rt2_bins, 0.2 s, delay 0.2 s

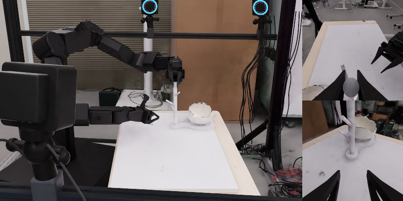R 517 -79 121, 53 79 -31, 83 -56 0, 45. L 592 29 262, 27 -84 -46, -95 -30 -1, 19. Camera 1081 -1664 819, -32 88 -34, 94 34 0

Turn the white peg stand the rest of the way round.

0 128 127 130 126 128 126 138 140 124 128 129 128 166 254
